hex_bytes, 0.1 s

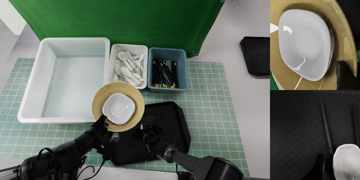R 65 822 172, -10 87 49, 98 0 21, 62. L -108 619 137, 26 81 53, -42 59 -69, 5. Camera 845, 2 90 44, 100 -2 0

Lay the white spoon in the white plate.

81C8087A1800800800613800800800800800800FFF
